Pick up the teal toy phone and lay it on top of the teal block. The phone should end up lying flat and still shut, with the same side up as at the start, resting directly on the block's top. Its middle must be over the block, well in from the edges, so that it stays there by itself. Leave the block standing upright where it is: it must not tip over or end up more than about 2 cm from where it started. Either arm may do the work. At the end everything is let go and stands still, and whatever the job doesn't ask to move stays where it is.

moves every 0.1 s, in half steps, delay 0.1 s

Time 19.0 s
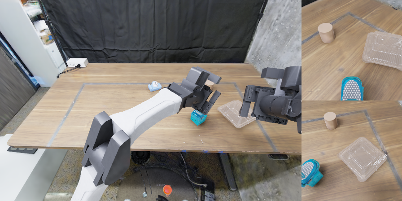C546 R590602329520568571596500473073 L555618355561558554567500425075

L500514500
L500514500
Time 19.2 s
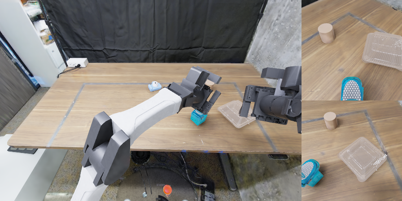C546 R590602329520568571596500473073 L555618355561558554567500425075

L500514500
L500512500
L500512500
L500512500
L500512500
L502510501
L502510501
L502508501
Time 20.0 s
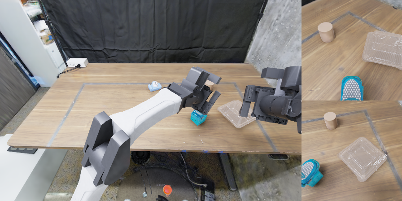C546 R590602329520568571596500473073 L555619355561558554567500425075

L502508501
L502508501
L502506501
L502506501
L502506501
hold
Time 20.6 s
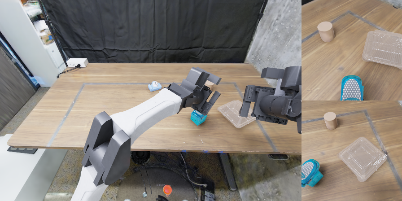C546 R590602329520568571596500473073 L555620355560559554567500425075

hold
L502496501
